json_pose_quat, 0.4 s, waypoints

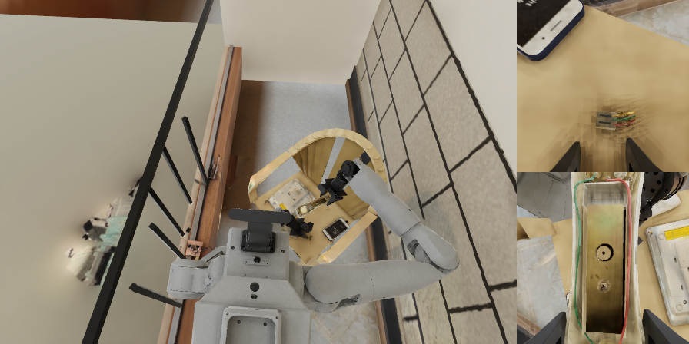R 427 -296 370, -31 36 -88, 86 49 -11, 50. L 356 -254 65, -21 -70 -68, -95 30 -1, 31. Camera -141 -17 1523, 52 3 -86, 7 -100 0
{"right": {"position": [0.427, -0.296, 0.370], "rotation": [0.233, -0.497, -0.833, -0.076], "gripper": 0.050}, "left": {"position": [0.356, -0.254, 0.065], "rotation": [0.317, 0.541, -0.741, 0.239], "gripper": 0.031}}

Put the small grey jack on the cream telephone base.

{"right": {"position": [0.427, -0.297, 0.370], "rotation": [0.234, -0.497, -0.832, -0.076], "gripper": 0.038}, "left": {"position": [0.356, -0.254, 0.062], "rotation": [0.320, 0.535, -0.744, 0.238], "gripper": 0.032}}
